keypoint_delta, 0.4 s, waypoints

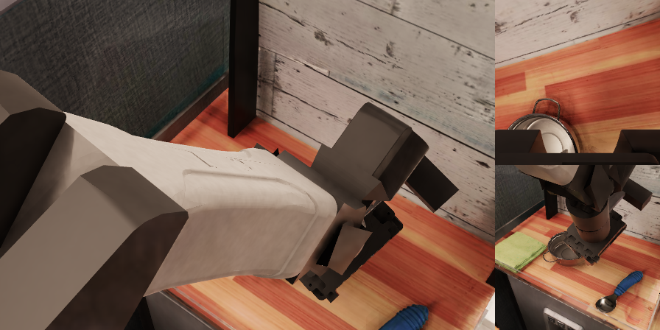R 61 570 318, 21 85 49, 65 25 -71, 23. Camera 587, 0 79 62, 100 0 0

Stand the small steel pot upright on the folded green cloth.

R503499503502496507509497501
